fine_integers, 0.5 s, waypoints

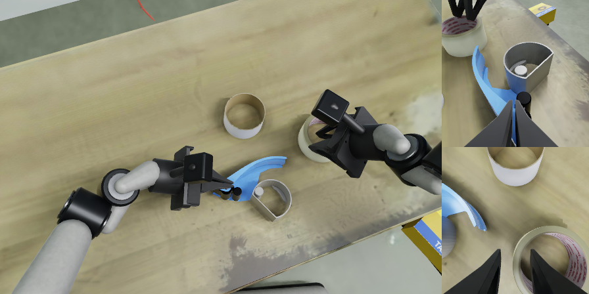R 467 -48 84, 32 48 -82, 83 -56 0, 27. L 403 123 64, -7 -91 -40, -99 10 -4, 3. Camera 252 166 726, 32 -5 -95, -7 -100 4
46694,-4816,8414,-24258,-12933,-7710,2733,40296,12306,6392,14024,-15905,9653,273

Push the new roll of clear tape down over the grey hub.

46441,-5389,8352,-24193,-13078,-7713,2750,39611,12598,5310,14211,-15845,9329,260
